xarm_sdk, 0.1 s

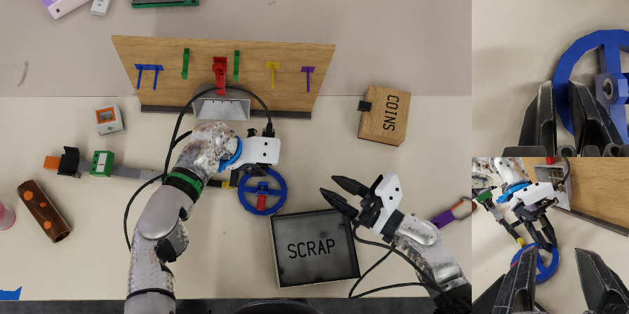R 276 -132 121, 60 78 -20, 73 -63 -26, 31. L 334 -23 14, -10 -59 -80, -99 14 2, 12. Camera 72 33 959, 29 0 -96, 0 -100 0
right.set_servo_cartesian([275.7, -132.1, 120.7, -126.6, -70.8, -2.4])
right.set_gripper_position(324)
left.set_servo_cartesian([333.8, -23.1, 14.5, 178.8, -36.8, -97.1])
left.set_gripper_position(125)

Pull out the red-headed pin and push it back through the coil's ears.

right.set_servo_cartesian([278.8, -160.5, 135.4, -99.4, -59.0, -38.8])
right.set_gripper_position(337)
left.set_servo_cartesian([338.3, -24.4, 16.5, 180.6, -36.6, -97.8])
left.set_gripper_position(0)
